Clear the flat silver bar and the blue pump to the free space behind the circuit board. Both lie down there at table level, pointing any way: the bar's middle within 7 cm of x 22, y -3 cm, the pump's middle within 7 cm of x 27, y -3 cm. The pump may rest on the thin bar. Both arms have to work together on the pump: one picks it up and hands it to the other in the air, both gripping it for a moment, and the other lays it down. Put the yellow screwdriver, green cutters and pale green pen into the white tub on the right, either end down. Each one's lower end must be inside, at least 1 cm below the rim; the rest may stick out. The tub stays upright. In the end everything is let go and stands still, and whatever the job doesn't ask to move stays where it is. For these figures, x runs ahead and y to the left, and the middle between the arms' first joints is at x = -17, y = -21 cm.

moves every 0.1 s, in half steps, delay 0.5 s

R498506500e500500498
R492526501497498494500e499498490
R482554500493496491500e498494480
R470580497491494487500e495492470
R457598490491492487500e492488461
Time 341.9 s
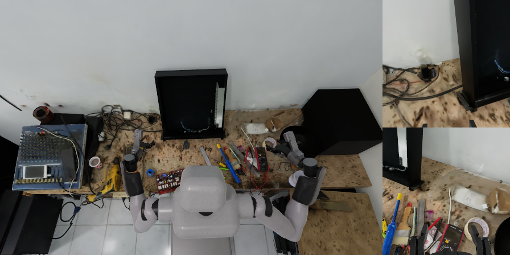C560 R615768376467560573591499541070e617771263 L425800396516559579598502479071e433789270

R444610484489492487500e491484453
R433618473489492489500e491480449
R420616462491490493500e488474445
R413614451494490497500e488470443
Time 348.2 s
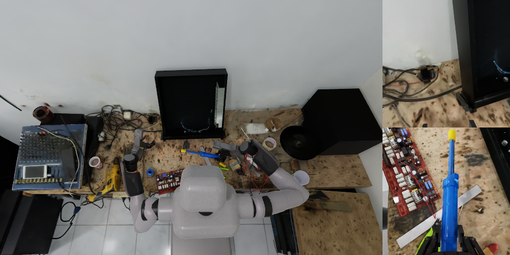C560 R536802368444582513523500597026e628756301 L427799397518559579597502476071e432789271

L704466491511570493500e480482578
L692476469510570497500e480476580
L676486448508570501500e480470580
L650500433506568503500e480466578
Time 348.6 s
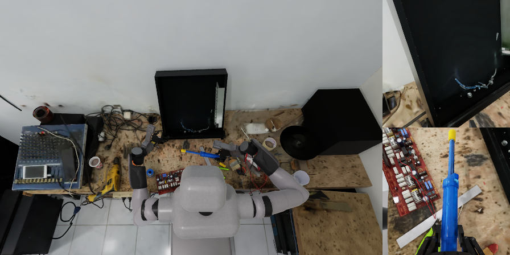C560 R536802368444582513523500597026e628756301 L455794404545551574586498448071e430788280

L619514424503566508500e479460572
L586528419501560510500e479458568
L557532426501552512500e480458558
L531540433497544514500e483460550
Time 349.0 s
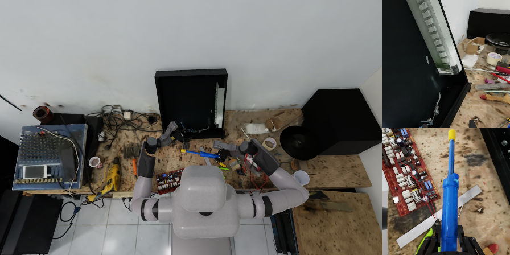C560 R536802368444582513523500597026e628756301 L501788399581542540544501410071e426783296

L512536444497538512500e486462542
L500532456497530510500e487468533
L493526471499520508500e490474523
L492516485499512506500e493484513
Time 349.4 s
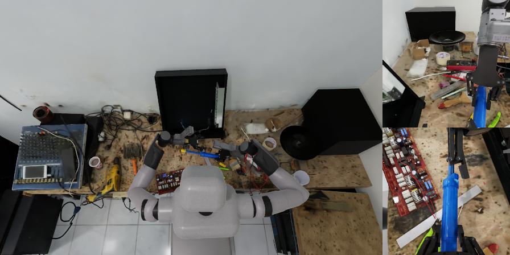C560 R536802368444582513523500597026e628756301 L520791384589545507506503400071e423777308

L496508496e497492506
hold
hold
hold
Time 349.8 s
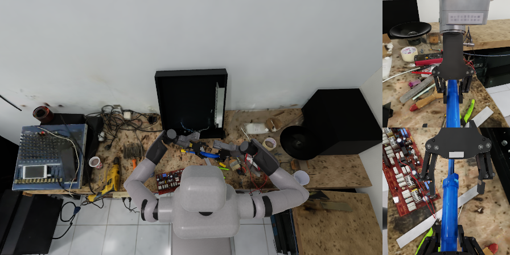C560 R536802368444582513523500597026e628756301 L523798372584552482479501402071e420770316

hold
L506508497500500500484
L510516497500500500484
L510520495500500500490
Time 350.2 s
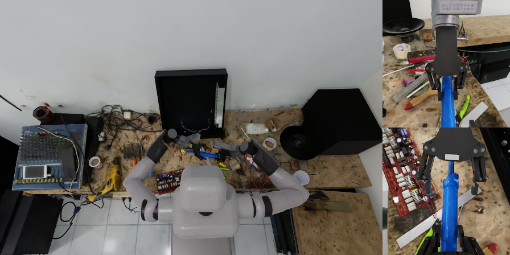C560 R536802368444582513523500597026e628756301 L522799371582553480477500403071e420769318

L506514495e485482508
L504512498500500500486e483476512
L498516500502500504486
L502516500500500502491
L504514498
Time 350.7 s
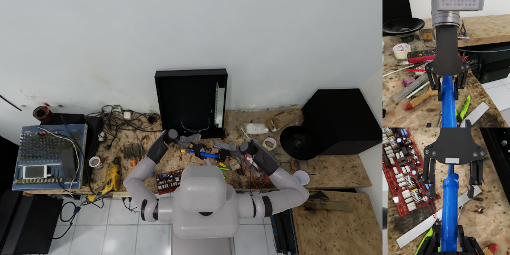C560 R536802368444582513523500597026e628756301 L523801371583553480477500403057e420769318

L506514497e495488507
L506510497500500500460e493486507
L496506500500500502460
L496500500500498500470
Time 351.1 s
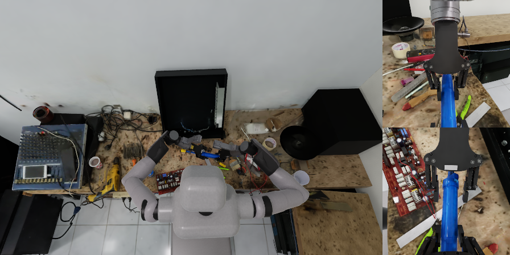C560 R536802368444582513523500597026e628756301 L524803371583553480477500403044e418766319

L498502500500498500472
L498502500500500500472
L498502500500500500472
hold
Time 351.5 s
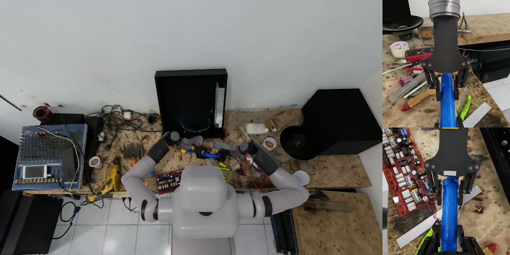C560 R536802368444582513523500597026e628756301 L525805370583553480477500403029e418765320

hold
hold
hold
R500502500500500500521
R500502500500500500521
R500500500500500500517
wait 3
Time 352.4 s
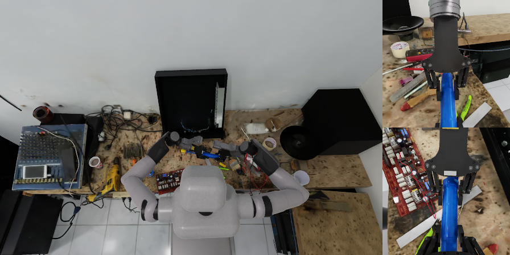C560 R536802368444582513523500597027e628756301 L525805370583553480477500403029e418765320

hold
R525460491
R551418487
R542442498
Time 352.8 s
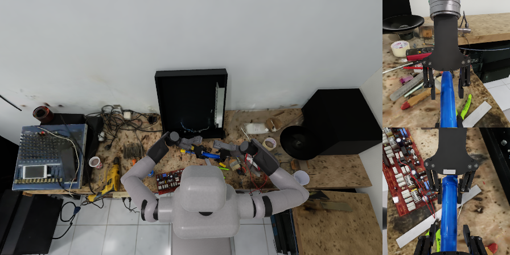C560 R536802368444582513523500597046e629755300 L525805370583553481477500403029e418765320

R516484502
R500500496
hold
L472518517500494504490e489494495
L393564555499480514490e464482482
L292614591499462528490e436466462
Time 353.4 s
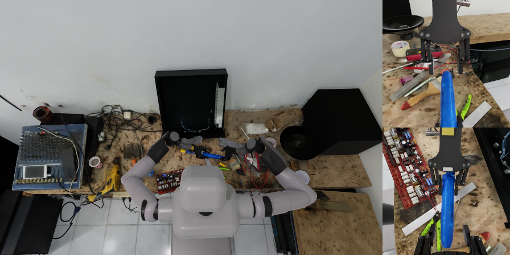C560 R543792367444582514523499597046e632749298 L525805370583553481477500403029e417765320

L224628596500454536490e425456449
L320578550500472522490e452472467
L338556530500476520490e463474470
L363542520502480516490e469478473
L399530514499484512490e478484480
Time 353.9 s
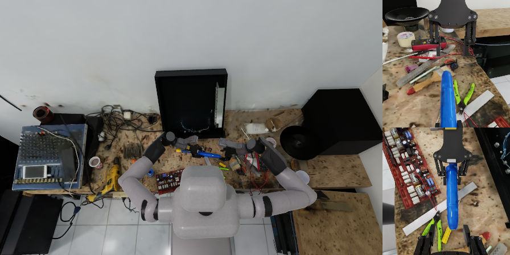C560 R543792366444582513523500597046e632749298 L506816380580560491489499401029e412762317

L476508500
hold
hold
hold
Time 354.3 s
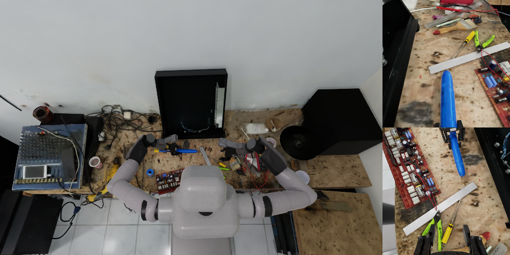C560 R543792366444582513523500597046e632749298 L474829388571570504506500400029e404757311

L498506500
L498512500
L500514500
L500516500
L500516500
L500516500
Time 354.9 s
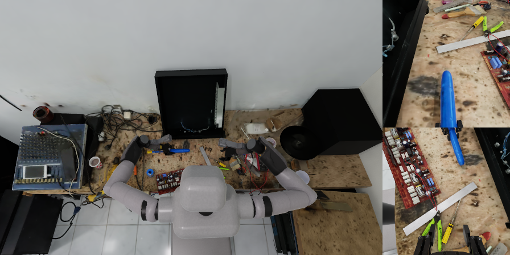C560 R543792366444582513523500597046e632749298 L466831389569572507510500400029e402756309

L498516500
L500500500
L500500500
hold
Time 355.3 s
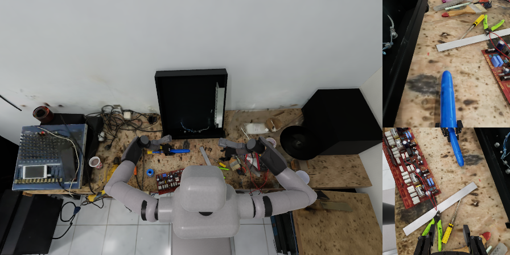C560 R543792366444582513523500597046e632749298 L466833389569572507510500400029e403756310

hold
L498500502502500500522
L498500502502500500522
L498500500500500500519
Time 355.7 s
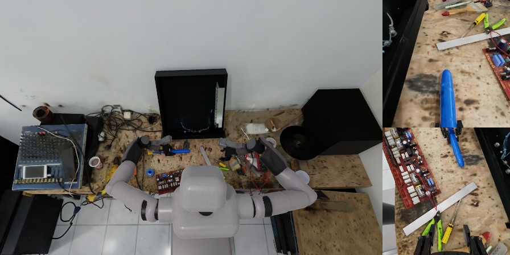C560 R543792366444582513523500597046e632749298 L466835389569572506510499400029e403757310

L498502500500500500505
hold
hold
hold
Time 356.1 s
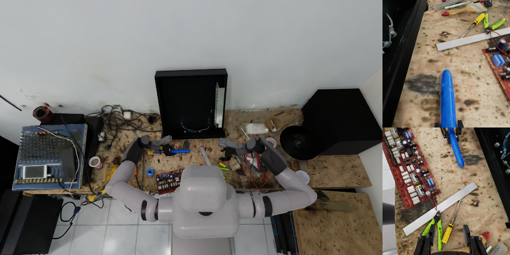C560 R543792366444582513523500597046e632749298 L466834389569572507510500400038e403757310

L494480499
L488462499
L464438500500492500500
L443426498500484500500
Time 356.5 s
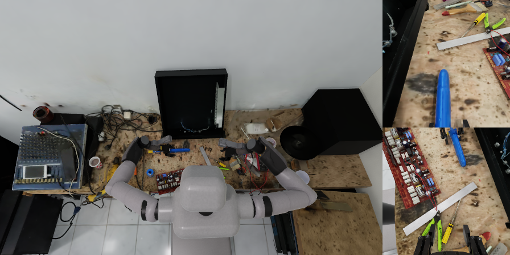C560 R543792366444582513523500597046e632749298 L466835389569572507510500400049e403757310

L421428496502476500500
L413438493502470500500
L408444489500470502500
L410444487498470502500
